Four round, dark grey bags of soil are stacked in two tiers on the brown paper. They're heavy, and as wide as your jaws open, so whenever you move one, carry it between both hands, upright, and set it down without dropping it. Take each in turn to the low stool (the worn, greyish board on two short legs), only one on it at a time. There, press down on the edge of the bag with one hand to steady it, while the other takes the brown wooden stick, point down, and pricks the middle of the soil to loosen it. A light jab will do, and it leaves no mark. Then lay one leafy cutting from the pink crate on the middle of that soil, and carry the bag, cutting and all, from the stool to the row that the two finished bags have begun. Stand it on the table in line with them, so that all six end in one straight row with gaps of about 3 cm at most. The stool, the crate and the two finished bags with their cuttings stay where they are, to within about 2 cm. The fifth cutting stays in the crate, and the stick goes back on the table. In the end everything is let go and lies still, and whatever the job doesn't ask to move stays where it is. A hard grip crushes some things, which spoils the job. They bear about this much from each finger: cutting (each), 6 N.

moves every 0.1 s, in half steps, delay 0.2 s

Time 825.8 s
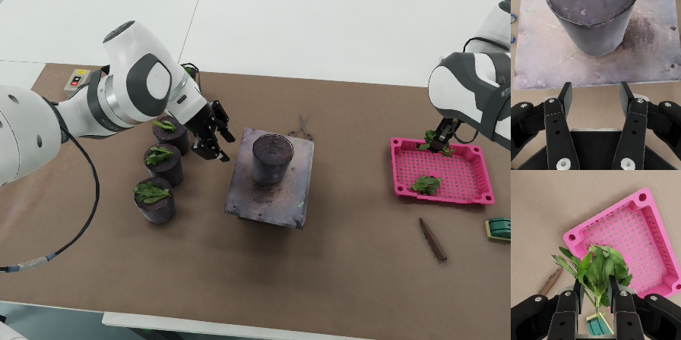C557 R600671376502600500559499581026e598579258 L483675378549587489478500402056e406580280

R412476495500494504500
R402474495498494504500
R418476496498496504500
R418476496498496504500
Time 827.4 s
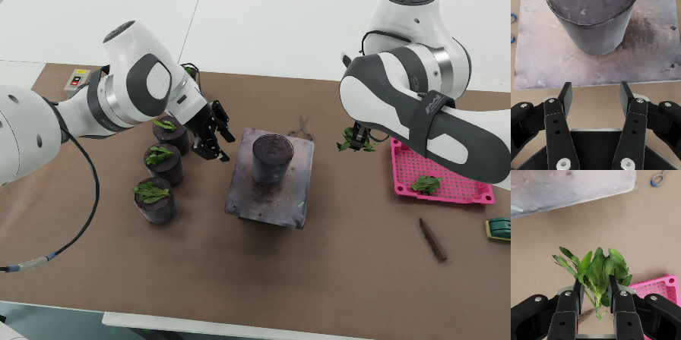C557 R553662373501600501540498592026e594580260 L483675378549587489478500402056e406580280

R417486512496494502500
R407484511496492502500
R421488512496494502500
R419488512496494502500
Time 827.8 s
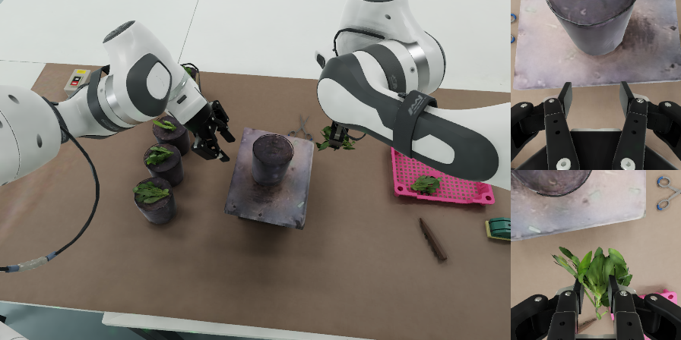C557 R541660372501600501535498594026e594581264 L483675378549587489478500402056e406580280

R415488513496494502500
R405488511496492502500
R419490512496496502500e485528561
R417496512494496502500e480532565
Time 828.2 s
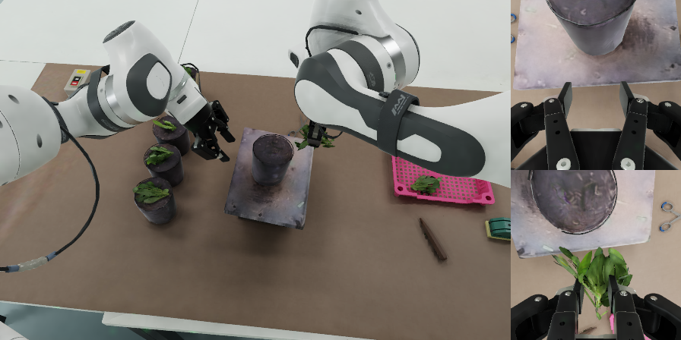C557 R530658372501600502529498596026e593583269 L483675378549587489478500402056e406580280

R419500514496494502500
R419504514496494500500
R439506515
R455520516
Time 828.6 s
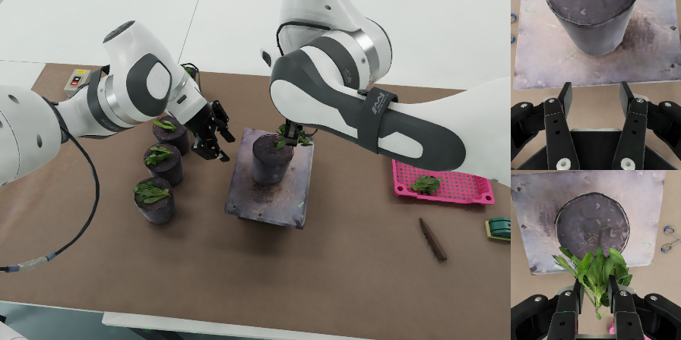C557 R516656371500600502523498597026e591586276 L483675378549587489478500402056e406580280

R469532516496502500500
R475538515
R477536513
R479532515
